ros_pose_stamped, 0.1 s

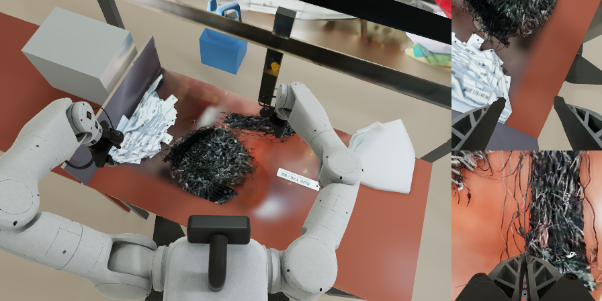R 543 -198 39, 1 12 -99, 100 -9 0, 0. L 350 337 222, 1 -17 -98, -100 -8 0, 60. Camera -26 -8 1203, 38 -1 -93, 2 -100 2
right_pose: {position: {x: 0.5433, y: -0.1984, z: 0.0390}, orientation: {x: -0.738, y: -0.673, z: -0.043, w: 0.042}}
right_gripper: {position: 0.0005}
left_pose: {position: {x: 0.3495, y: 0.3367, z: 0.2223}, orientation: {x: 0.732, y: -0.676, z: 0.063, w: 0.061}}
left_gripper: {position: 0.0603}

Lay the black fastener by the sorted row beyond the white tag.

right_pose: {position: {x: 0.5463, y: -0.1973, z: 0.0430}, orientation: {x: -0.737, y: -0.673, z: -0.047, w: 0.039}}
right_gripper: {position: 0.0000}
left_pose: {position: {x: 0.3495, y: 0.3367, z: 0.2223}, orientation: {x: 0.731, y: -0.676, z: 0.062, w: 0.061}}
left_gripper: {position: 0.0605}
